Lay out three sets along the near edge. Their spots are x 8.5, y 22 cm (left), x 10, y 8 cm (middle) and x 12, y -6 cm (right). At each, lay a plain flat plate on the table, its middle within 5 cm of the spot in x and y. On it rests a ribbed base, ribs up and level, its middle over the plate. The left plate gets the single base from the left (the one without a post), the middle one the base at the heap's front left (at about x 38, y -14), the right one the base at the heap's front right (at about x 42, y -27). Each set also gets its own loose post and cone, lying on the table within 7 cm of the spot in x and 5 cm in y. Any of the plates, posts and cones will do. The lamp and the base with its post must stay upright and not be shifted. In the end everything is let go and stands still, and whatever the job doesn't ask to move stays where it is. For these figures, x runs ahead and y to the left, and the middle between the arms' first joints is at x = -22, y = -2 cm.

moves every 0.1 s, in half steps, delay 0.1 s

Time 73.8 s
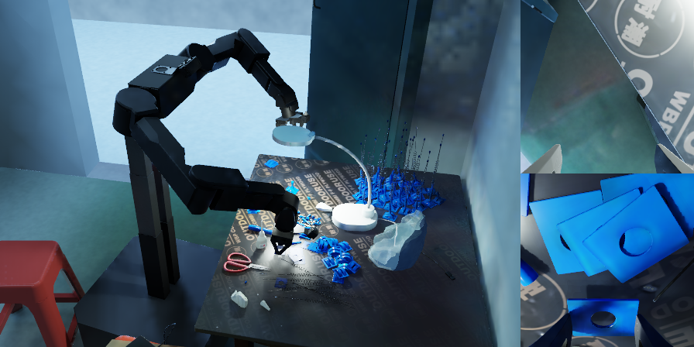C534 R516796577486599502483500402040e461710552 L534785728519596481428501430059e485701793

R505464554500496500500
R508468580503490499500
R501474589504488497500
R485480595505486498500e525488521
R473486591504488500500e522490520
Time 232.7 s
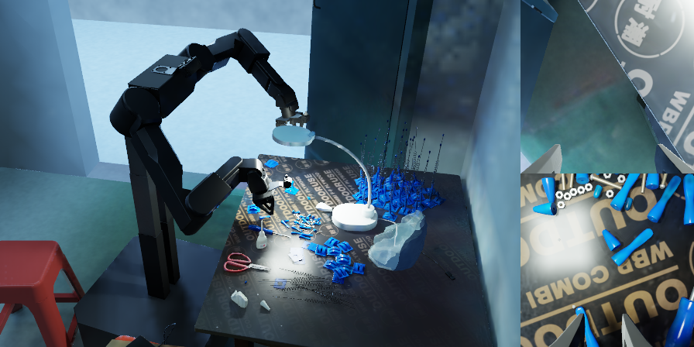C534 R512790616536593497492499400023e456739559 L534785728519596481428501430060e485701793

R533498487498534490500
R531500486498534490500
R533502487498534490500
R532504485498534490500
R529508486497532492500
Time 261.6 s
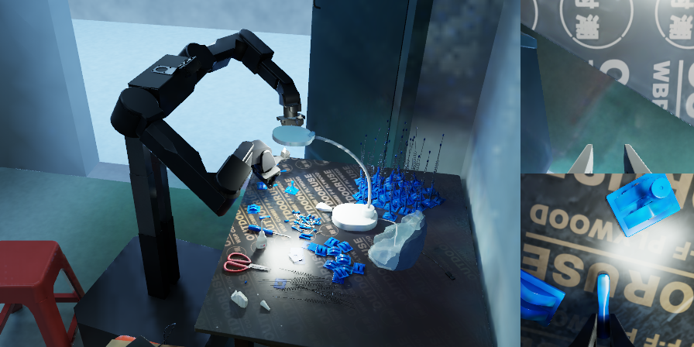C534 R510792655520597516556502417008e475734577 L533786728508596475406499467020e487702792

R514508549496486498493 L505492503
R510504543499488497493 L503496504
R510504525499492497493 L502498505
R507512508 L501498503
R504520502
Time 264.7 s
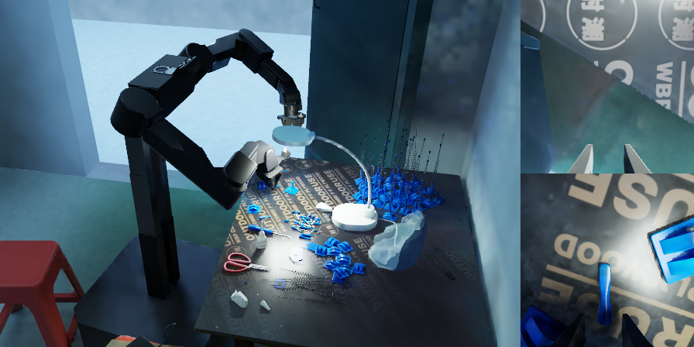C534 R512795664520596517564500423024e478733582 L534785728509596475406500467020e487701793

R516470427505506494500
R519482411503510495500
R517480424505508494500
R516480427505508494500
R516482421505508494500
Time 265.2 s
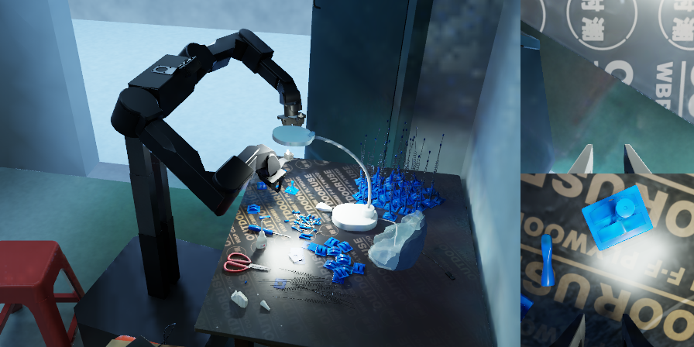C534 R516792648525595520561500421024e472730570 L534785728509596475406500467020e487701793

R519484420506508492500
R518486422504508493500
R516488421504508493500
R520490418504508491500e450496448
R519492416503510495500e450496453
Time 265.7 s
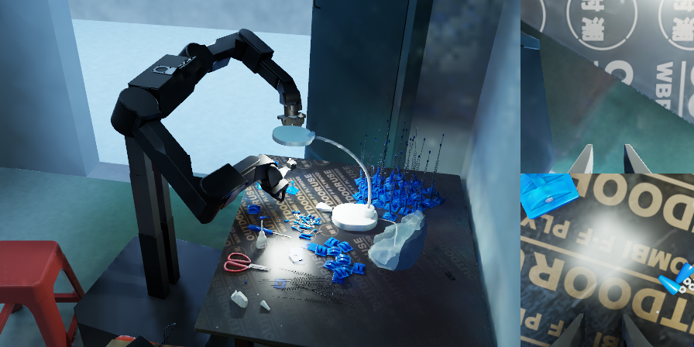C534 R519790633531592524561500420024e463728559 L534785728509596475406500467020e487701793

R521498421503512495500
R511512436504510497500
R508512444502510496500
R508508448501510498500
R507504454501508498500
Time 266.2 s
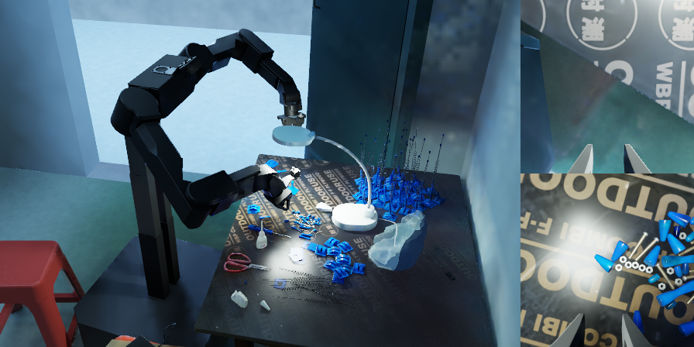C534 R522791621536590524557500418024e457727553 L534785728509596475406500467020e487701793

R507502459501506498500
R503504466
R503508472500506500500
R501512480500506500500
R498514481
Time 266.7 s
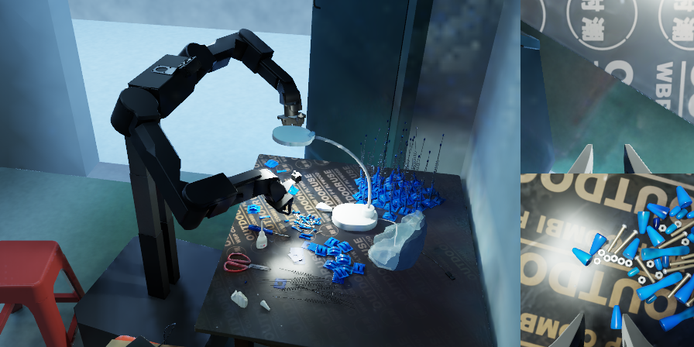C534 R523793618537590525556500417024e455727551 L534785728509596475406500467020e487701793

R498512481
R500510482
R499508484
R498506486
R500504487
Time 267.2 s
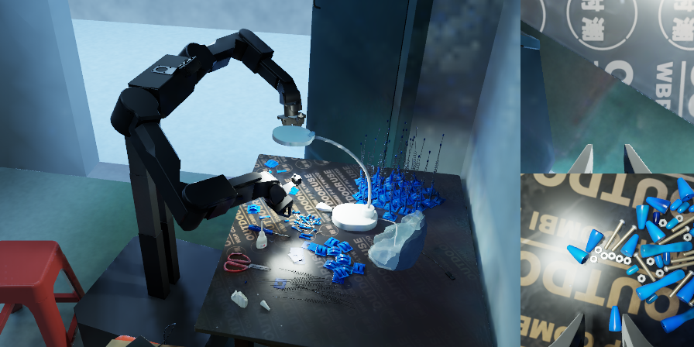C534 R523794618537589525555500417024e454727551 L534785728509596475406500467020e487701793

R500502487
R500502487
R499502488
R499502488
R499502488
R501500489
R500500496
hold
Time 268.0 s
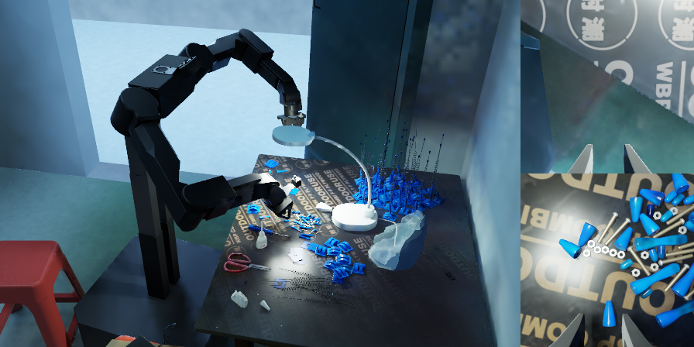C534 R523795616537590524555499416024e454728551 L534785728509596475406500467020e487701793

hold
R500500496
R498502490
R500504491
R501506494
R502508501
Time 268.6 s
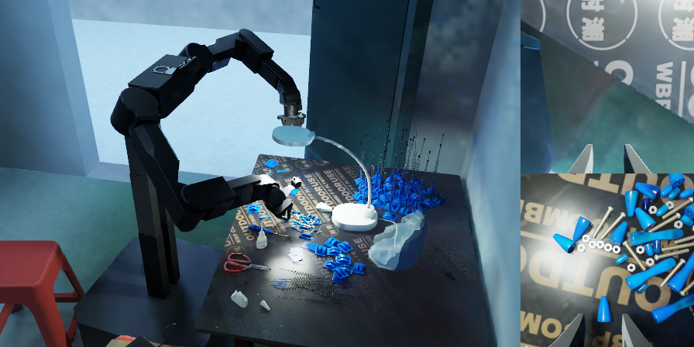C534 R523796615537590524554499416024e453728551 L534785728509596475406500467020e487701793

R502510501
R501512503
R500512504
R499512506
R498512508
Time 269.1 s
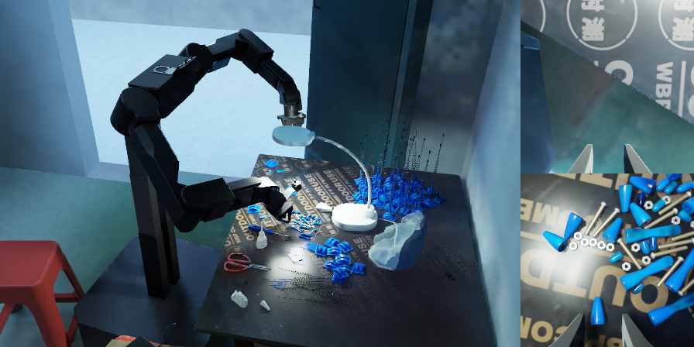C534 R523798613538590523554499416024e453728551 L534785728509596475406500467020e487701793

R500510509
R499508511
R500504509
R500502509
R499502511
R499502511
R497502505
R497502505
R497502505
R500502504
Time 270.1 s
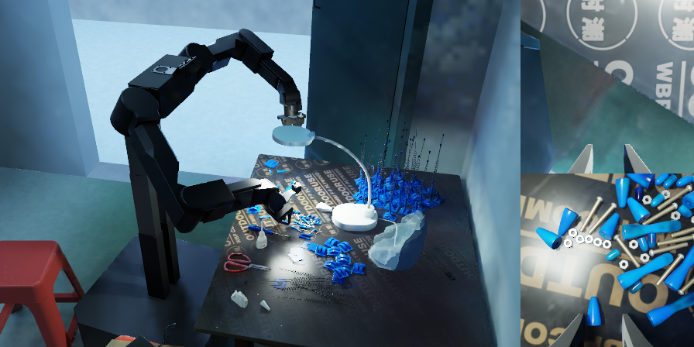C534 R523799613538590523553499416024e453729551 L534785728509596475406500467020e487701793

R500500504
R500500504
R500500504
R500500504
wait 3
R500500500500500500476
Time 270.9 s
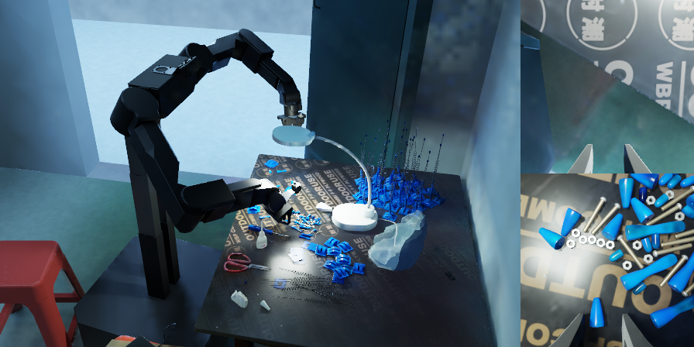C534 R523799613538590523554499416024e453729551 L534785728509596475406500467020e487701793

R500500500500500500476
R500500500500500500490
R500500500500500500493
R500500500500500500493
R500500500500500500493
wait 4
R500498500
R500496500
R500492500
R501488503
R502480501
R502476501
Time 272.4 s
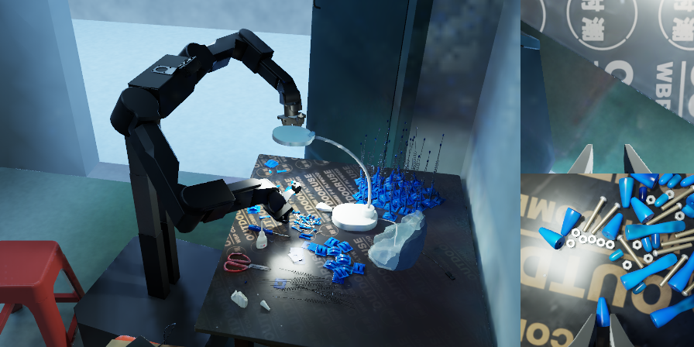C534 R523799613537590523554499416008e453729551 L534785728509596475406500467020e487701793

R502468501
R503460499
R496456522
R488458552502502496493
R480462568
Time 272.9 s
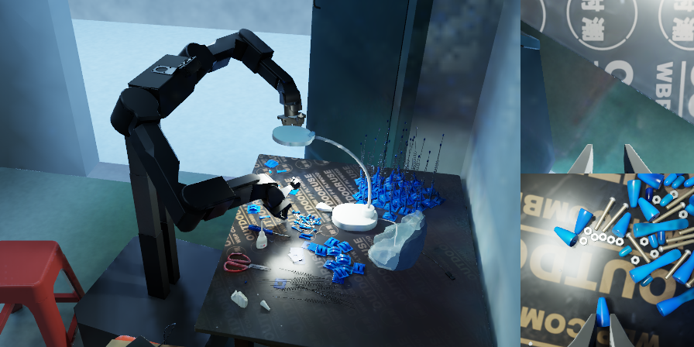C534 R520795616536591520551499414008e454729552 L534785728509596475406500467020e487701793

R478468585506496496493
R476476584
R472486580503498499493
R469492581
R467496582503498499493e521540544
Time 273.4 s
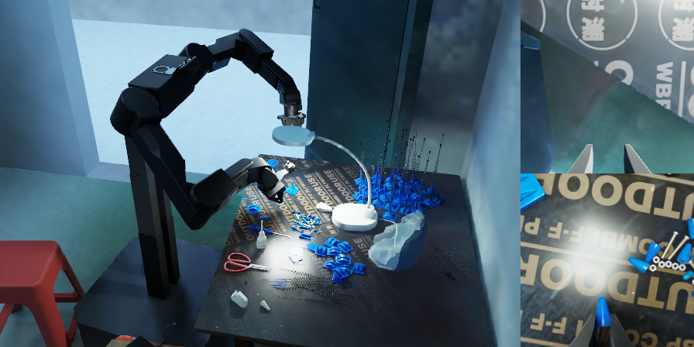C534 R517790634539590521550498413008e460733559 L534785728509596475406500467020e487701793

R466500579e520542545
R464508578505498503493
R475504564
R478508554
R479510543
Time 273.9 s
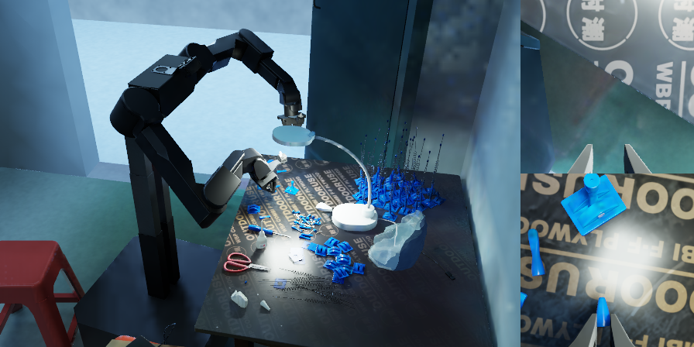C534 R511792649539590521549499413008e465740569 L534785728509596475406500467020e487701793

R485506531
R490510515
R496516505
R496520500
R499518497
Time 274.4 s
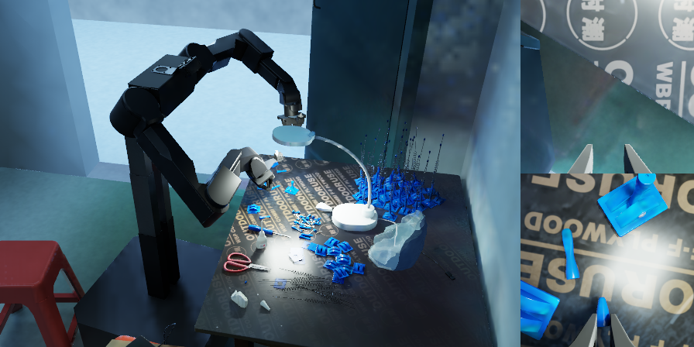C534 R509795654539590522550500414008e466743573 L534785728509596475406500467020e487701793

R503512495
R503512495
R500516496
R498514495
R500512496
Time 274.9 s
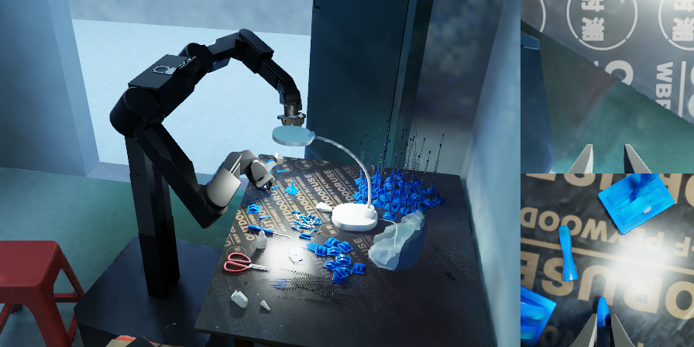C534 R509797654538590522550500413008e466745573 L534785728509596475406500467020e487701793

R503508495
R500508496
R499504497
R500504496
R502502496
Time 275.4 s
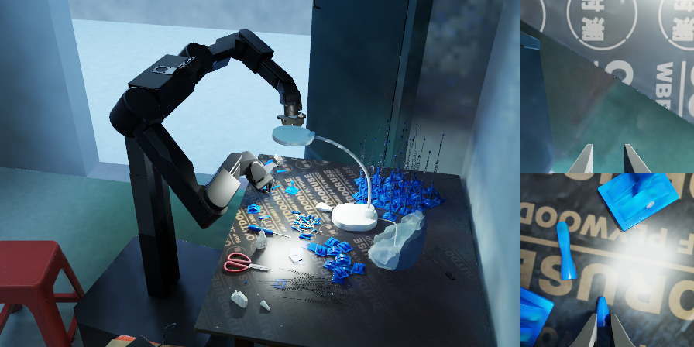C534 R509798654539590522550500413008e465745573 L534785728509596475406500467020e487701793

R502502496
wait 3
R501500498500502500519
R501500498500502500519
R500498500500500500515
hold
R501492498
R500488500
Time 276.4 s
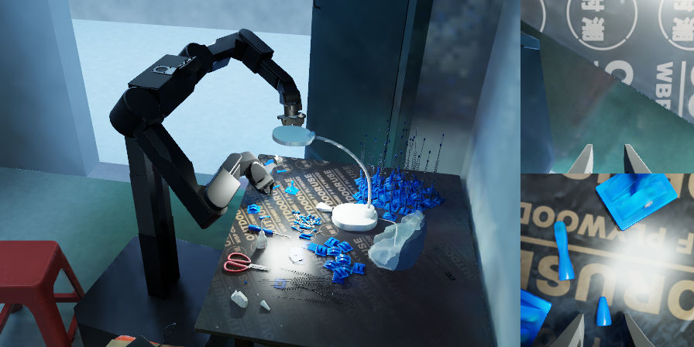C534 R509798654538590522550500413025e466745573 L534785728509596475406500467020e487701793

R502472501
R502458501
R523452485504510497500
R548452466503522495500
R549464459502522496500
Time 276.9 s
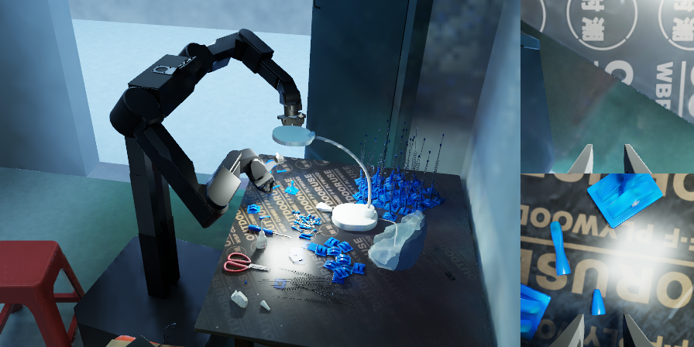C534 R511793651539590519543500410025e466743573 L534785728509596475406500467020e487701793

R550474458501522498500
R558484446500528500500
R557484448499524497500
R558488446499524497500
R560492442501528498500
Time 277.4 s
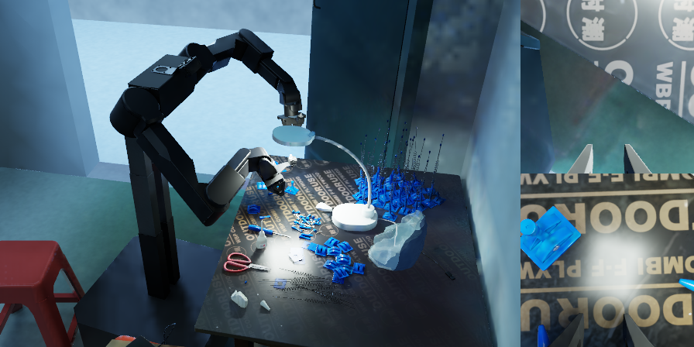C534 R521791642542590512527500404025e467741571 L534785728509596475406500467020e487701793

R556492445501526498500e495502496
R547496454500522500500
R540502459501520498500
R533504465500518500500
R526502475502514501500
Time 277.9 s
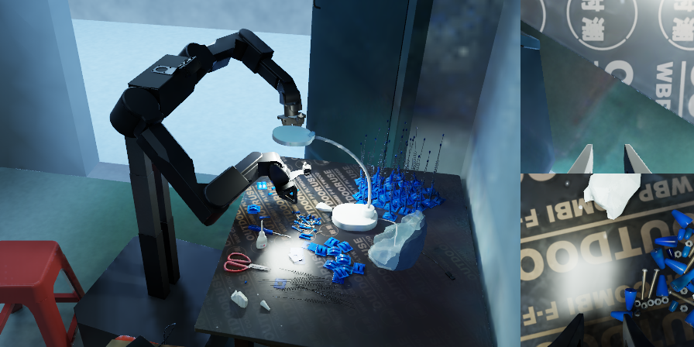C534 R532791630544590502508499400025e466741571 L534785728509596475406500467020e487701793

R522502486503510499500
R519500494503508499500
R510500498
R505504503
R503508504
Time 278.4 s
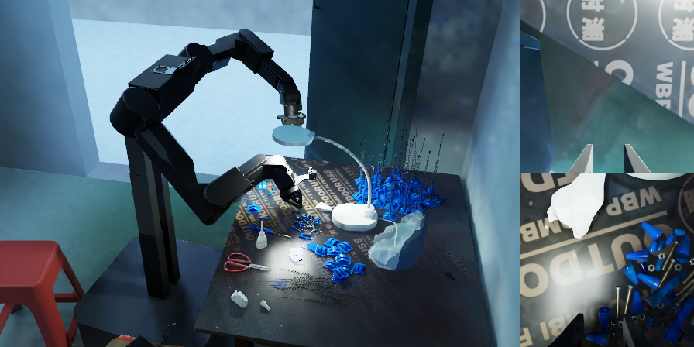C534 R536792627545589500503498400025e466742571 L534785728509596475406500467020e487701793

R500510504
R502508505
R504506506
R502502505
R502498505
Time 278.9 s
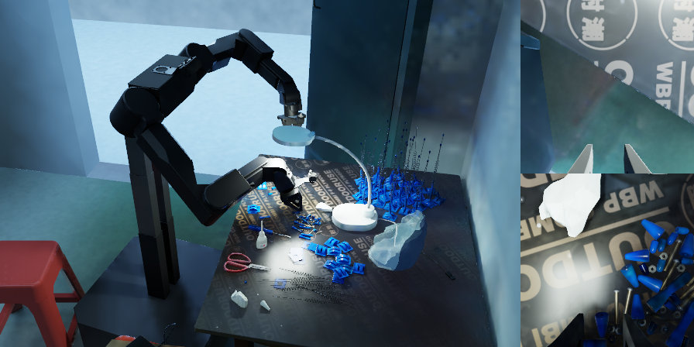C534 R535795627545590500503498400025e466743572 L534785728509596475406500467020e487701793

R504496506
R504496506
R504494506
R502494505
R503496504
R501498503
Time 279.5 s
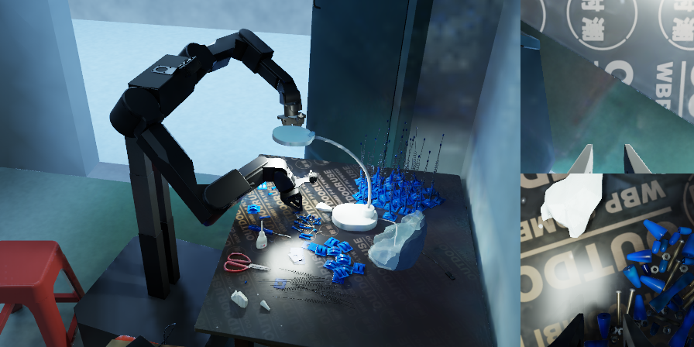C534 R536795627544590500502499400025e466743572 L534785728509596475406500467020e487701793

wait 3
R501502503
R501504503
R502508501
R501512498
R499514497
R498512499
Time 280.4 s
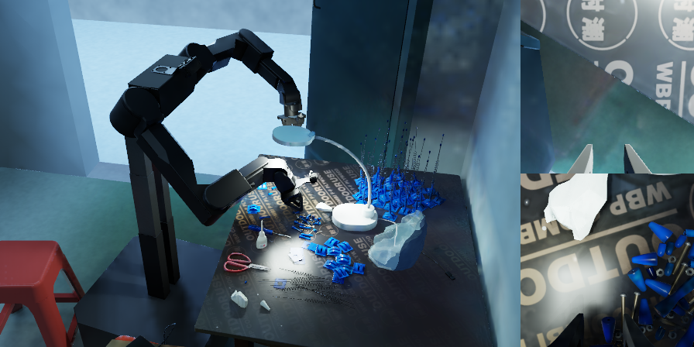C534 R536796628545589501502500400025e466744573 L534785728509596475406500467020e487701793

R498510499
R501508498
R501504498
hold
hold
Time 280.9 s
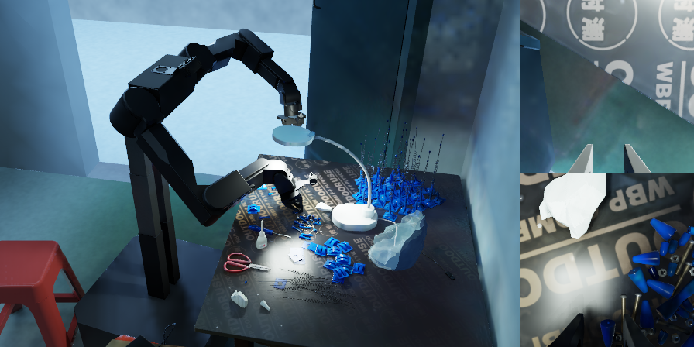C534 R536797628545589501503500400025e466745573 L534785728509596475406500467020e487701793

hold
R500502500500502500491
R498502499500502500491
R498502499500500500494
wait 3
R501504498
R501508498
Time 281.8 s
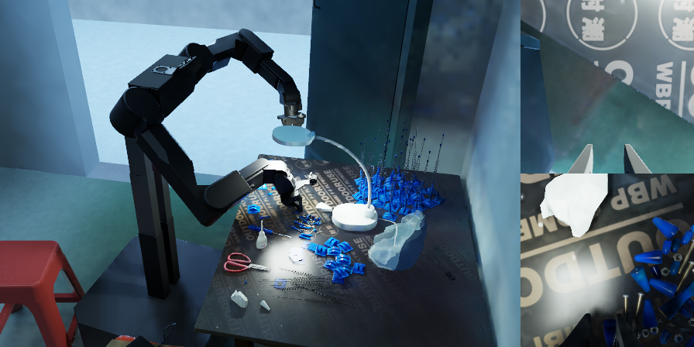C534 R536798628545589501502500400016e466745573 L534785728509596475406500467020e487701793

R499510497
R499510497
R498510499
R498506499
hold
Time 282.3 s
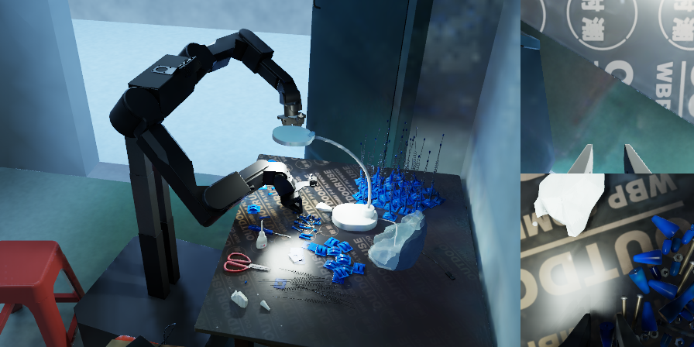C534 R536799628545589501502500400016e465746573 L534785728509596475406500467020e487701793

hold
hold
R500500500499500502484
R500500500499500502484
R502500501500500500493
R502500501500500500493
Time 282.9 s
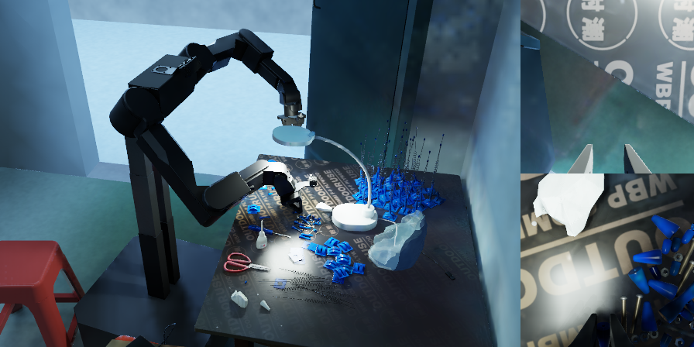C534 R536799628545589501502500400008e465745573 L534785728509596475406500467020e487701793

R500500500500500500493
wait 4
R500498500
R500494500
R500492500
R499490502
R498484504
R498480504
R501470503
R500460504
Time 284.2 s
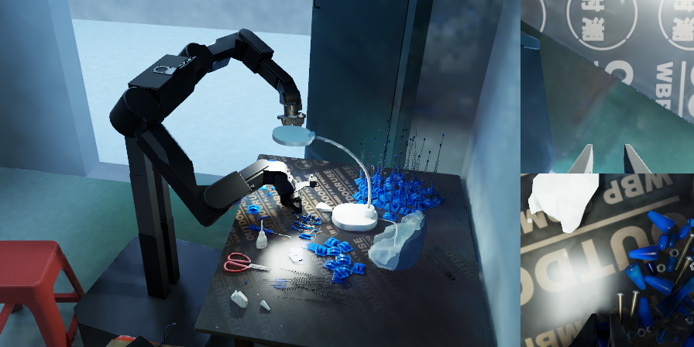C534 R535798627542591500501500400008e466745573 L534785728509596475406500467020e487701793

R473456509
R446460511
R448470515499496497493
R441488502
R433494500
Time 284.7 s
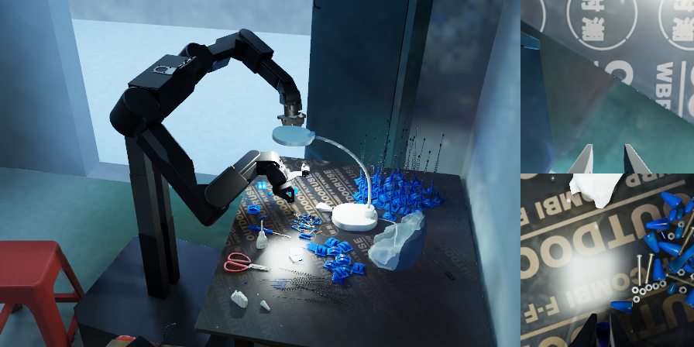C534 R527790631544590500499501400008e466743572 L534785728509596475406500467020e487701793

R437498505
R444506506
R445518502500500500493
R442524500
R452520499
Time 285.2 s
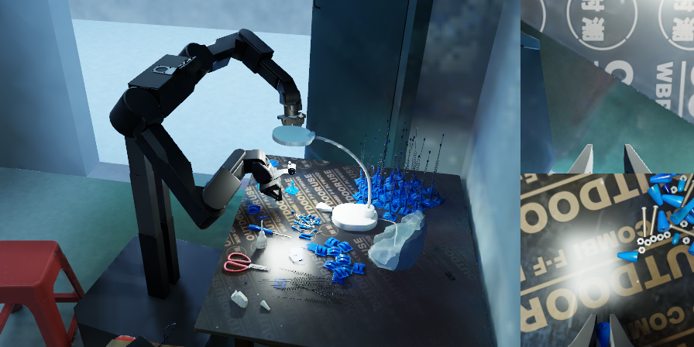C534 R516791633544590500499501400008e463745571 L534785728509596475406500467020e487701793

R471518495
R484520492
R488522488
R492520485
R493516483
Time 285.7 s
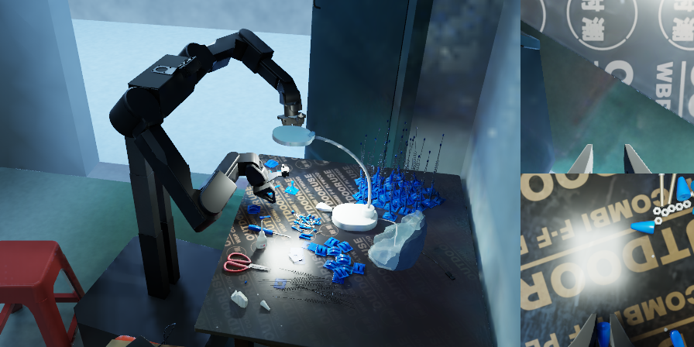C534 R513794635545589502501501400008e461748571 L534785728509596475406500467020e487701793

R494518481
R495520482
R494518481
R494514481
R495510482
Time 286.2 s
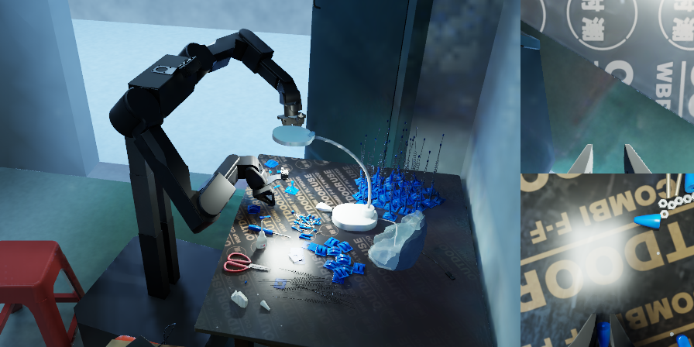C534 R512797635545589501501501400008e460750571 L534785728509596475406500467020e487701793

R495508482
R495506482
R495506482
R495506482
R495504482
R497502487
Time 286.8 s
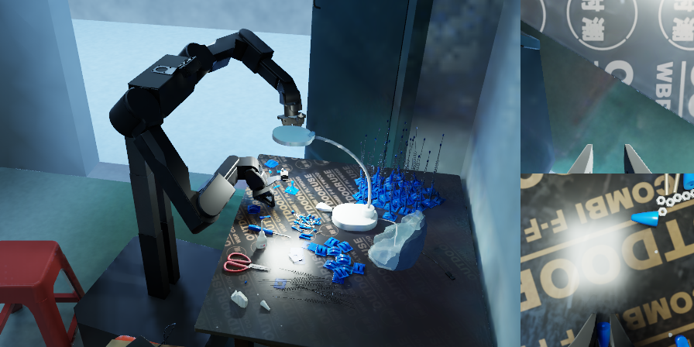C534 R512798634544590500500500400008e459750571 L534785728509596475406500467020e487701793

R500500496
hold
hold
R499500497500500500514
R499498497500500500513
R500498500500500500511
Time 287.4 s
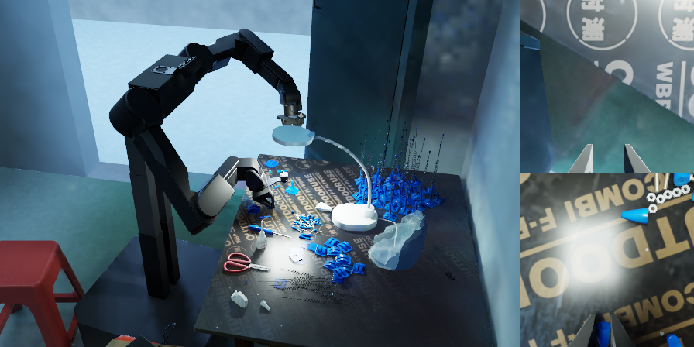C534 R512798633544590500500500400018e459750570 L534785728509596475406500467020e487701793

R501496503
R501492503
R501488503
R503472504
R500460504
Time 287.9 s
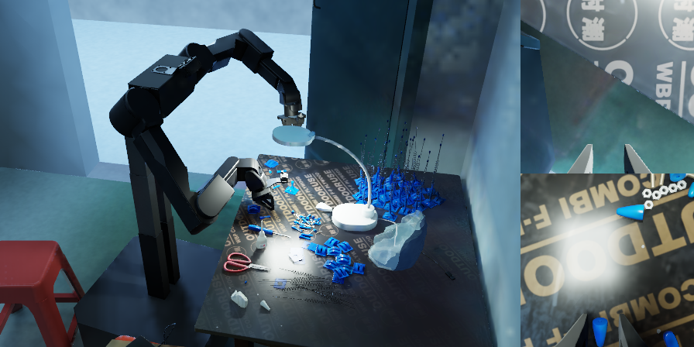C534 R511798632542591500498500400019e458748568 L534785728509596475406500467020e487701793

R478432482500496496500
R448418457498496495500
R441444453497494496500
R457472474499494497500
R469488491
